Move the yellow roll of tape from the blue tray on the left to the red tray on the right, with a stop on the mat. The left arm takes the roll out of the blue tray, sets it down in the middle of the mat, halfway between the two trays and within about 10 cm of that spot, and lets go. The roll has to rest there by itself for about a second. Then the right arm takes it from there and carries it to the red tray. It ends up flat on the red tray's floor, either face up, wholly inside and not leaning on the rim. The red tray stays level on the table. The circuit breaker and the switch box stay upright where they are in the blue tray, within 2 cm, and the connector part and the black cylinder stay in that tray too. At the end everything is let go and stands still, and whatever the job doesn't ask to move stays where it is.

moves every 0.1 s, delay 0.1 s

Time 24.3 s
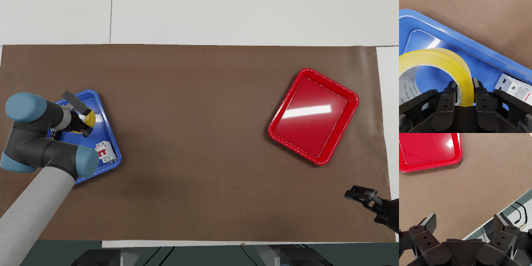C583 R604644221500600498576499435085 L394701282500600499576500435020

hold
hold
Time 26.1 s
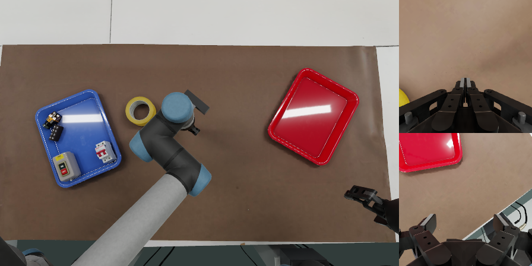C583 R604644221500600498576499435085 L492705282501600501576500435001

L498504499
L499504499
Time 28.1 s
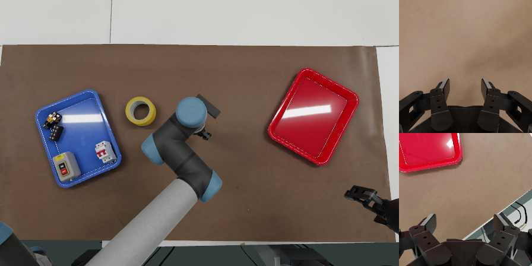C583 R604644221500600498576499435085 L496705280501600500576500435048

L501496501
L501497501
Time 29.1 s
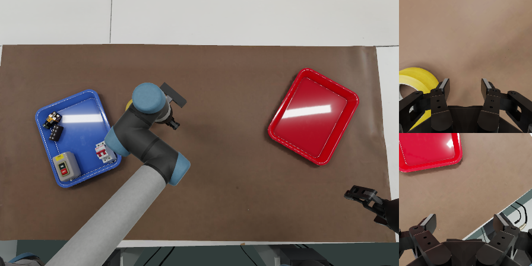C583 R604644221500600498576499435085 L464703290500600501576500435048

L472501502
L478501501
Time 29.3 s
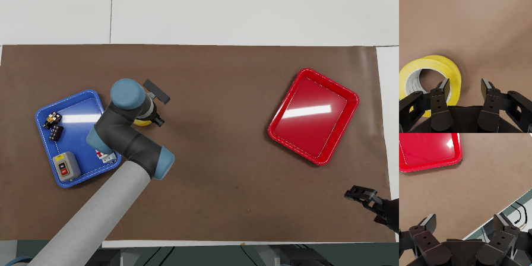C583 R604644221500600498576499435085 L454702292500600501576500435048

hold
L499502499
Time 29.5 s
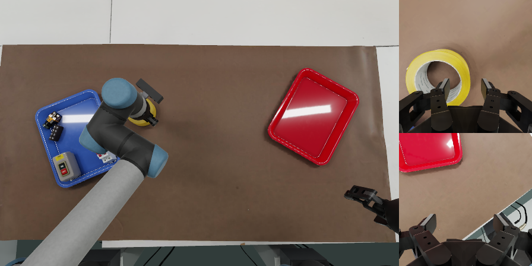C583 R604644221500600498576499435085 L451702292500600501576500435048

L499501499
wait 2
L499507499
L498512499
L498517500
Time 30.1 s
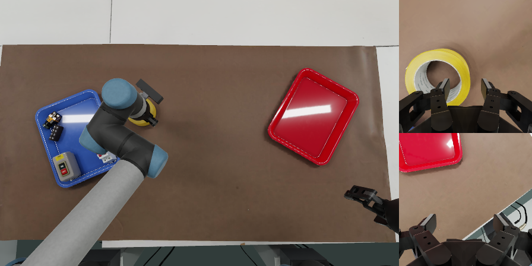C583 R604644221500600498576499435085 L451703292500600501576500435048

L499518500
L499519500
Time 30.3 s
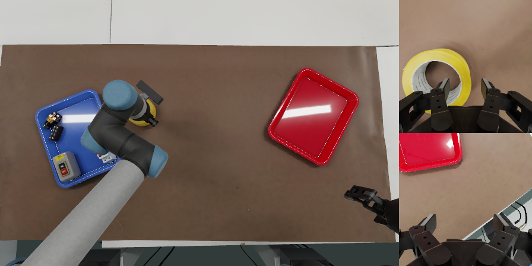C583 R604644221500600498576499435085 L451705292501600501576500435048

L499519499
L499519499
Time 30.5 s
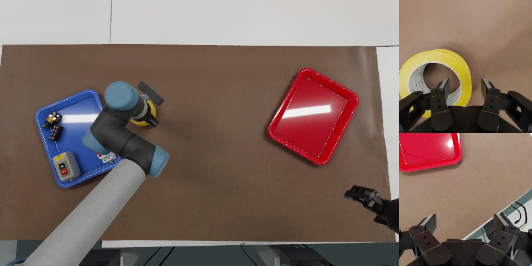C583 R604644221500600498576499435085 L451708292501600501576500435048

L500514499
L500513499
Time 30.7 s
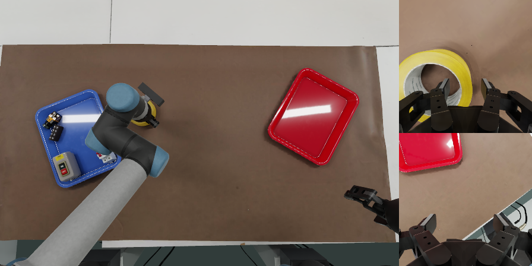C583 R604644221500600498576499435085 L450711292501600501576500435048

L500513499
L500515499
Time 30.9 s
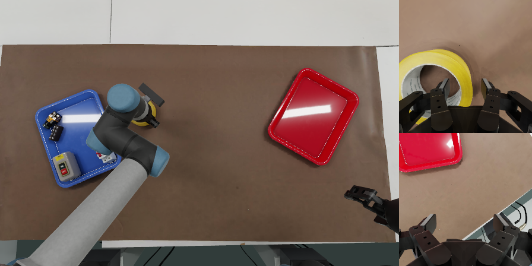C583 R604644221500600498576499435085 L450712292501600501576500435048

L500510499
L500507499
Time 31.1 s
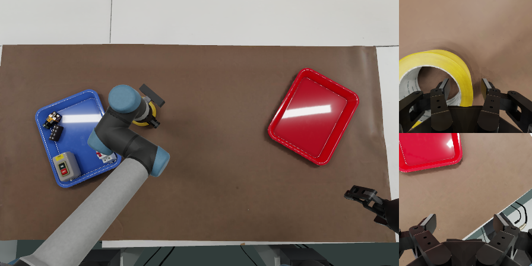C583 R604644221500600498576499435085 L451714292501600501576500435048

L500504499
L500503499
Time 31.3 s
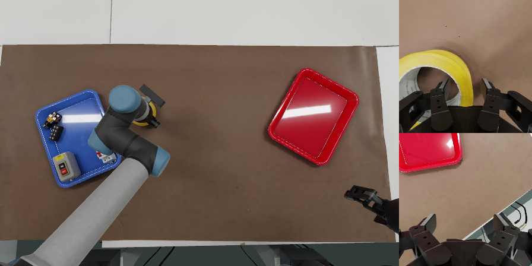C583 R604644221500600498576499435085 L450714292501600501576500435048

L500501499499500501460
L500499499499500501460
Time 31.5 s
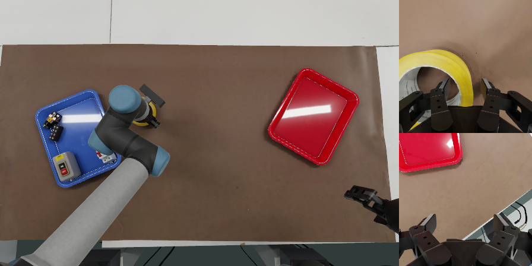C583 R604644221500600498576499435085 L450714292500600501576500435047

L500498500499500500460
L501497500500500500468
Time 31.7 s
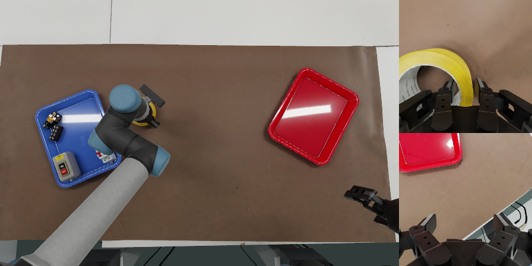C583 R604644221500600498576499435085 L450714292500600500576500435026

L501494501500500500481
L501492501500500500481
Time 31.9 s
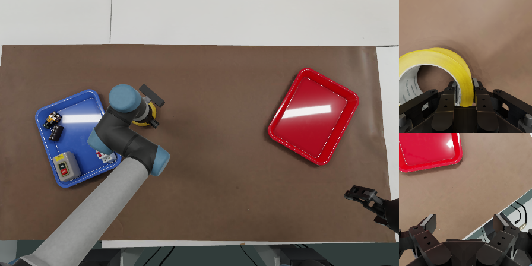C583 R604644221500600498576499435085 L450714291500600500576500435019

L501489501500500500481
L502486501
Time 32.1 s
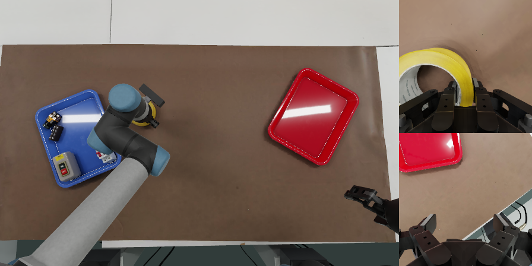C583 R604644221500600498576499435085 L450713291500600499576500435019

L502483502
L502482502
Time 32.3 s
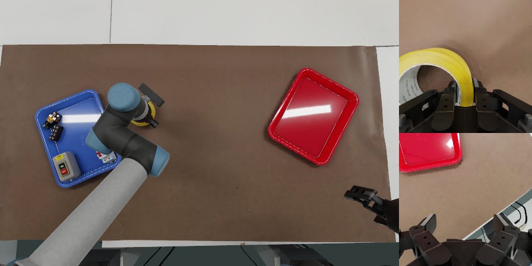C583 R604644221500600498576499435085 L450710291499600499576500435019

L502488502
L502493502
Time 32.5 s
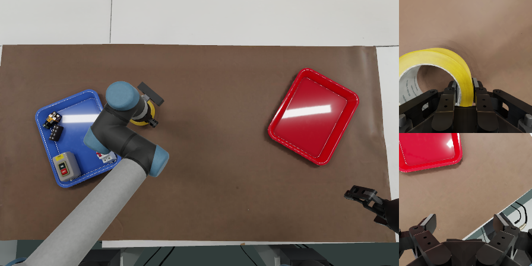C583 R604644221500600498576499435085 L450708291499600499576500435019

L502497502
L502497502
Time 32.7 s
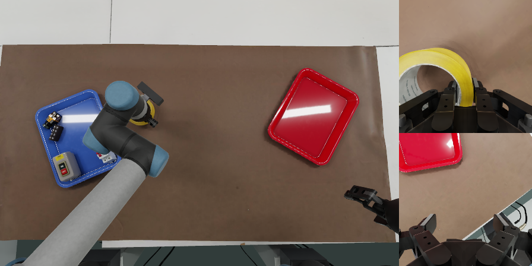C583 R604644221500600498576499435085 L450707291499600499576500435019

L502497502
L501498502
L501498501
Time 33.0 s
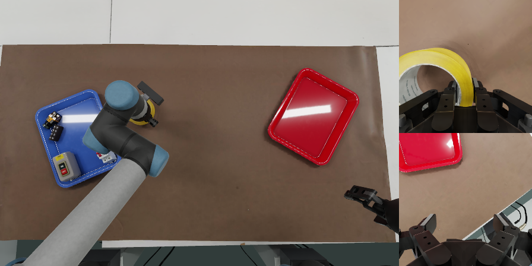C583 R604644221500600498576499435085 L450707292500600500576500435019

hold
hold
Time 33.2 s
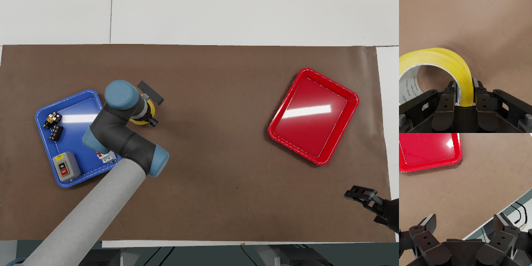C583 R604644221500600498576499435085 L450707292500600500576500435019

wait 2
L516500498
L558500492
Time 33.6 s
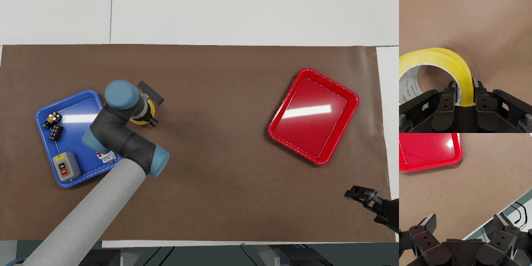C583 R604644221500600498576499435085 L451706292500600500576500435019

L607501481
L636503466
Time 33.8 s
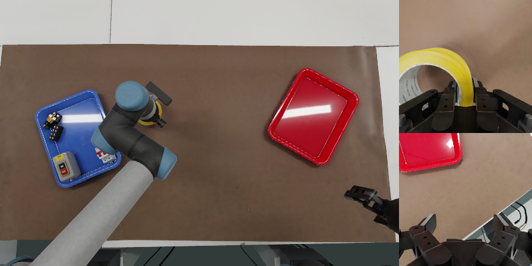C583 R604644221500600498576499435085 L463706290500600500576500435019

L631504457
L593505463
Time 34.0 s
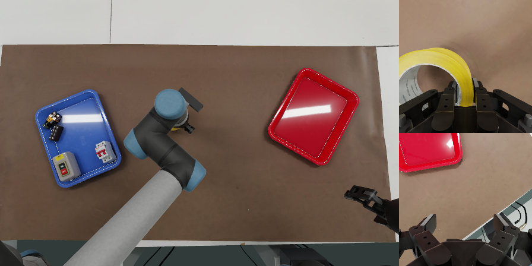C583 R604644221500600498576499435085 L488705283500600500576500435019

L543506480
L509506494
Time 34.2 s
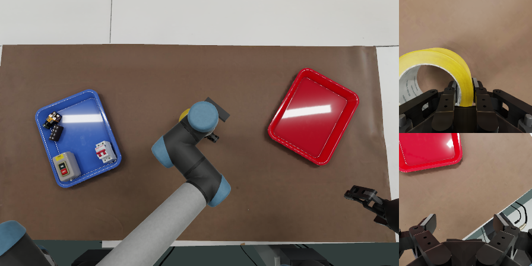C583 R604644221500600498576499435085 L503705278500600501576500435019

L499506499
L499506499
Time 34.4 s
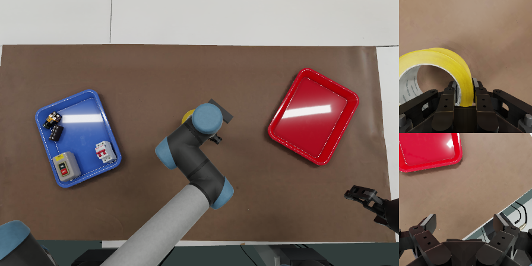C583 R604644221500600498576499435085 L506705276500600501576500435019

L499506499
L499504500
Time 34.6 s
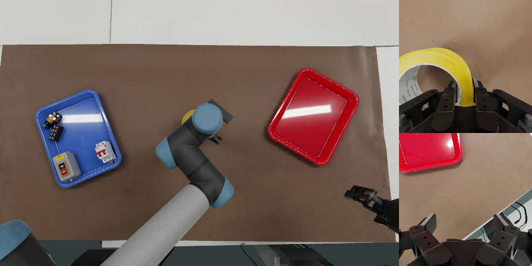C583 R604644221500600498576499435085 L506706276500600500576500435019

L499502500
hold
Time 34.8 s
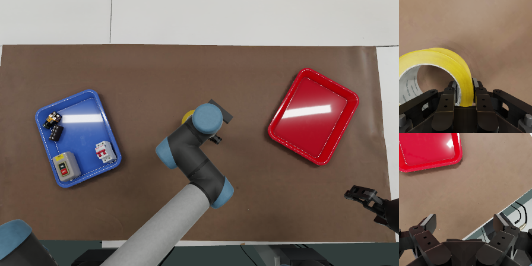C583 R604644221500600498576499435085 L506706276500600500576500435019

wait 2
L500506500
L500512500
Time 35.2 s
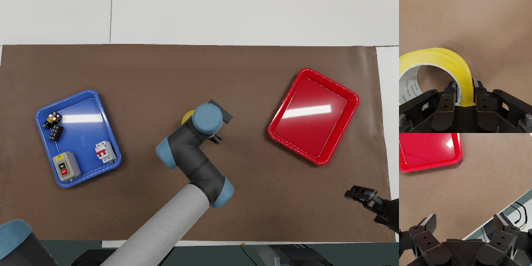C583 R604644221500600498576499435085 L506707276500600500576500435019

L500516500
L499516499
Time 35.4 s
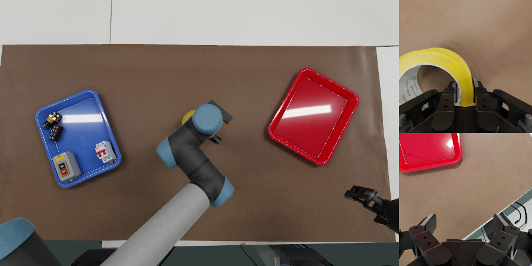C583 R604644221500600498576499435085 L506709276500600500576500435019

L499511499
L499507499
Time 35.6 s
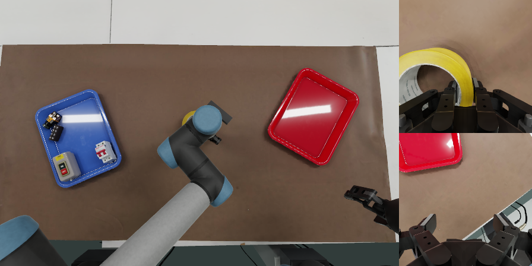C583 R604644221500600498576499435085 L506711276500600500576500435019

L500504500
L500504500
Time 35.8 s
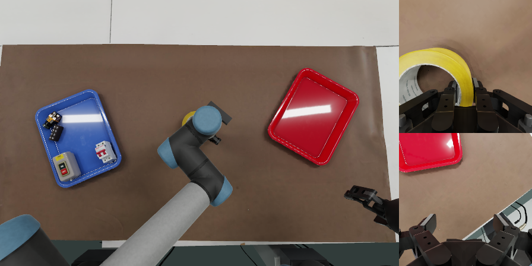C583 R604644221500600498576499435085 L506712276500600500576500435019

L499503500
hold
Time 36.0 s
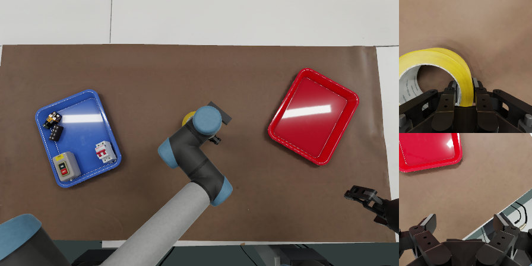C583 R604644221500600498576499435085 L506713276500600500576500435019

hold
L500501499500500500529
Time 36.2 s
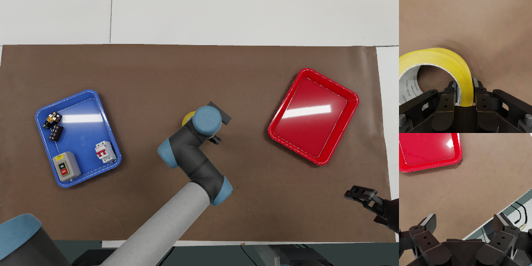C583 R604644221500600498576499435085 L505713276500600500576500435019

L500501499500500500529
L500501500500500500529
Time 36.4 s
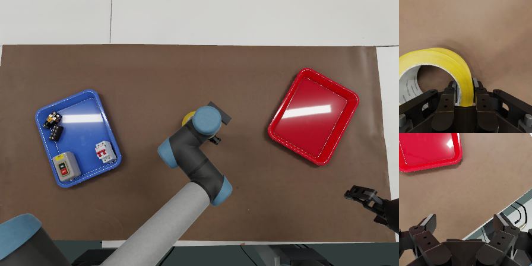C583 R604644221500600498576499435085 L505713276500600500576500435024

L500500500500500500520
L500495500500500500509
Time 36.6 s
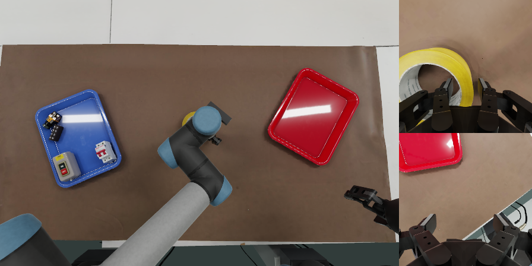C583 R604644221500600498576499435085 L505713276500600500576500435044

L500489500
L500484500
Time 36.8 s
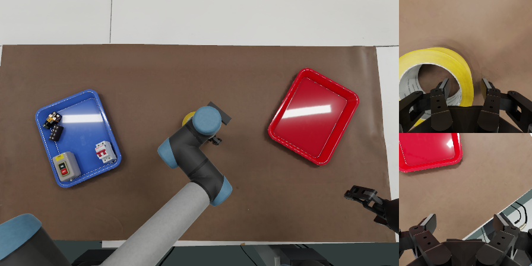C583 R604644221500600498576499435085 L505713276499600500576500435048

L501482501
L502480501
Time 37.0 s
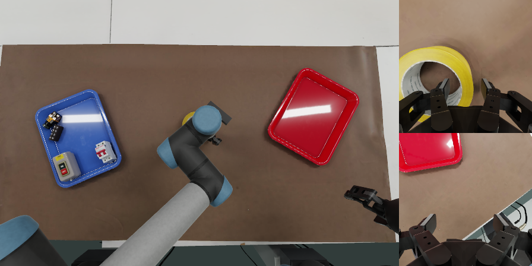C583 R604644221500600498576499435085 L505711276499600499576500435048

L502479501
L502479501
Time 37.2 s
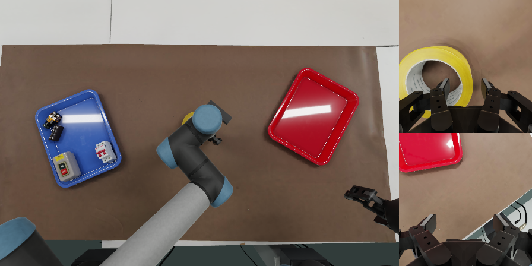C583 R604644221500600498576499435085 L505709276499600499576500435048

L502479501
L502484501
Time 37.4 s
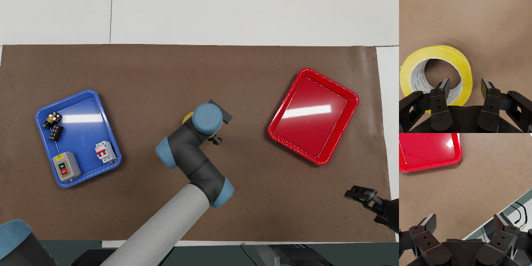C583 R604644221500600498576499435085 L505706276499600499576500435048

L502489501
L502493501
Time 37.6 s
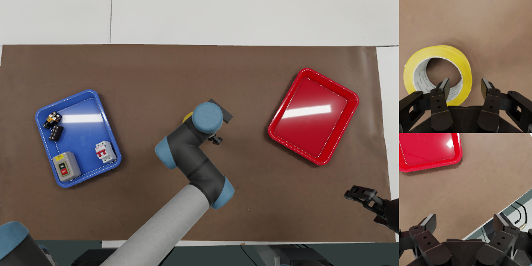C583 R604644221500600498576499435085 L505704276499600499576500435048

L502493501
L501495501
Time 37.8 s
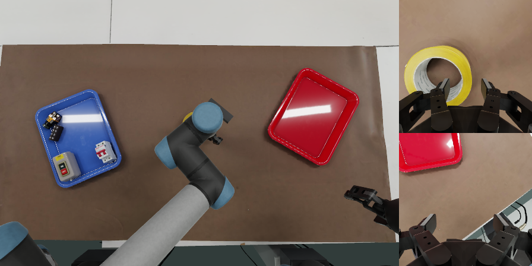C583 R604644221500600498576499435085 L505704276499600500576500435048

L501497501
hold
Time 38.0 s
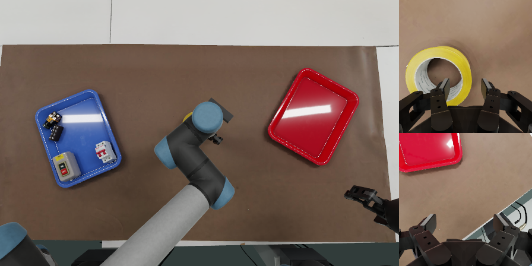C583 R604644221500600498576499435085 L505703276499600500576500435048

hold
hold
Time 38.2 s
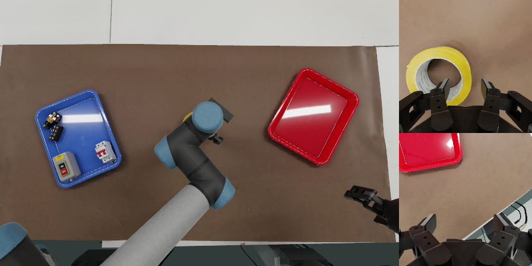C583 R604644221500600498576499435085 L505703276500600500576500435048

hold
L491494499
L467479497
L434459492
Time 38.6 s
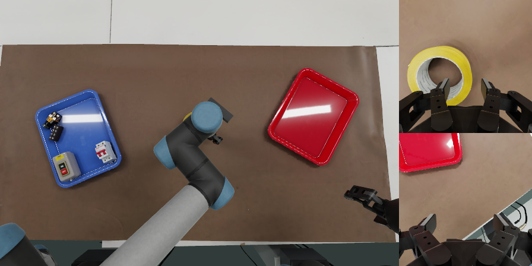C583 R604644221500600498576499435085 L503701276500600500576500435048

L404445484
L385442473
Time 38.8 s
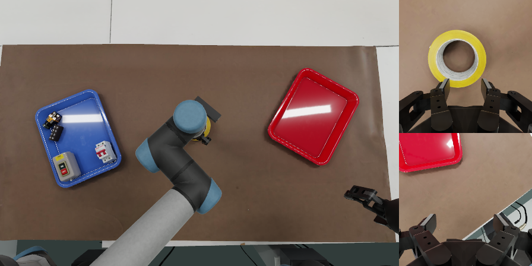C583 R604644221500600498576499435085 L490693275500600500576500435048

L377447461
L380457451
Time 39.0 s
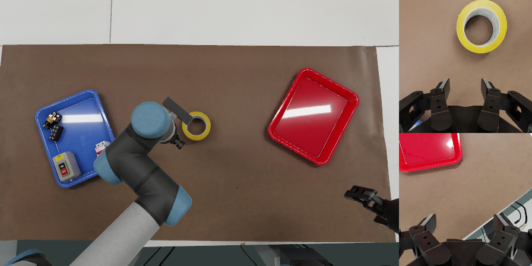C583 R604644221500600498576499435085 L469682270500600500576500435048

L395469448
L417481453
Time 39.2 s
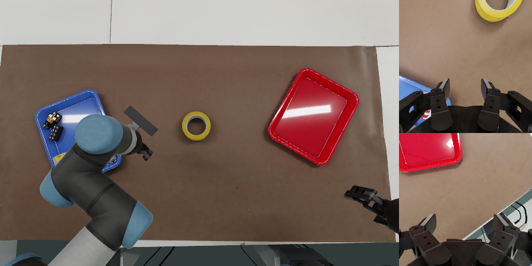C583 R604644221500600498576499435085 L448674261500600500576500435048

L448491468
L476499485
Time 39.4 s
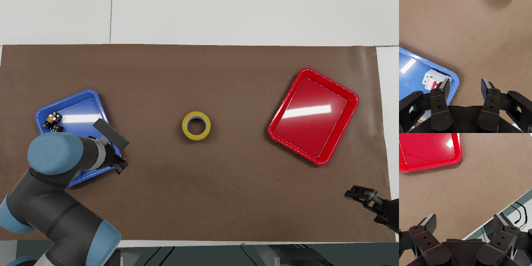C583 R604644221500600498576499435085 L434670253500600501576500435048

L494503496
L498504499
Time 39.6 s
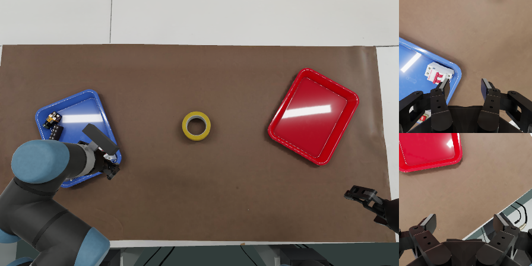C583 R604644221500600498576499435085 L430669251500600501576500435048

L498504499
L498504499
L499504499
L499503499
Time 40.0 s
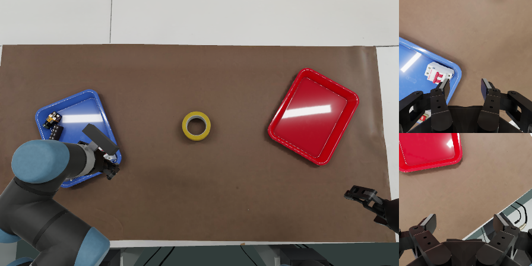C583 R604644221500600498576499435085 L430669250500600500576500435048

L499502499
hold
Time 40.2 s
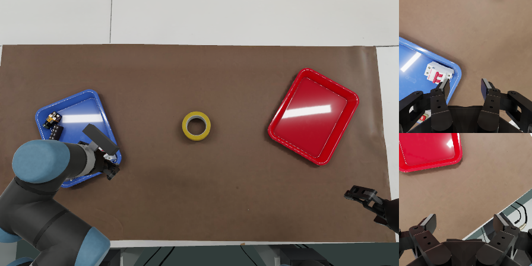C583 R604644221500600498576499435085 L430670250500600500576500435048

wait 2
R499500504
R494501516
R487504533
